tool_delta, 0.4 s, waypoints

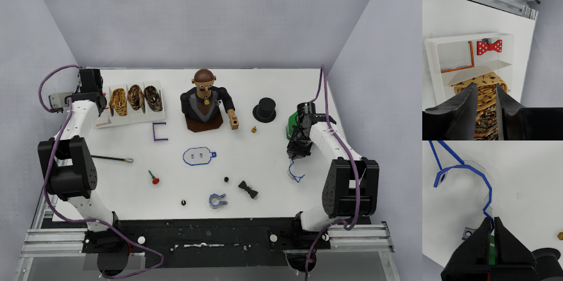R 325 895 460, 10 96 24, -93 0 38, 4. L -415 812 628, -59 65 48, -14 -66 74, 21. Camera 962, 2 87 50, 100 -3 0

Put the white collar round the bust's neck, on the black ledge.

R533631433488488529496 L454426384466462523501
